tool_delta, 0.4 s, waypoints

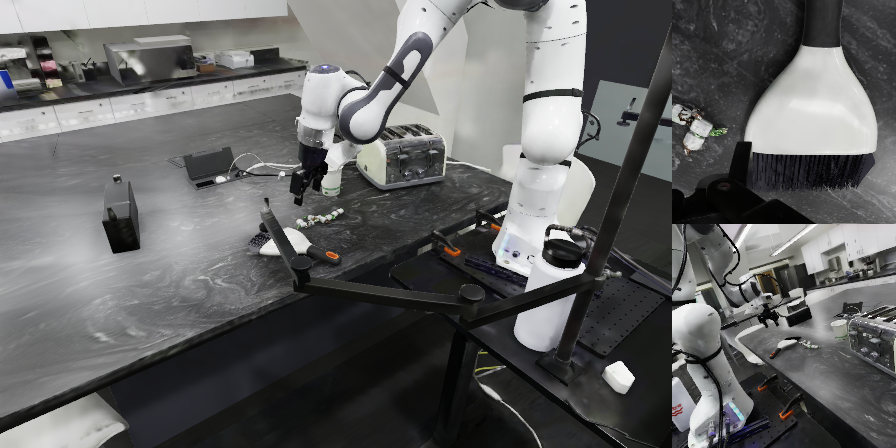R -78 528 1012, -14 99 8, -47 1 -88, 88. Camera 710, 0 52 86, 100 0 0

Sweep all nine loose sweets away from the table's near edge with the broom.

done
